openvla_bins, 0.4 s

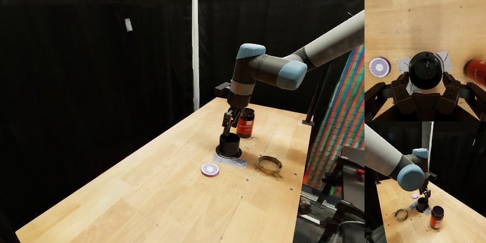R 189 26 694, -8 84 54, 62 -38 69, 65. Camera 464, -3 -88 -47

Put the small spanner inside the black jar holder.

129 128 128 127 128 128 255
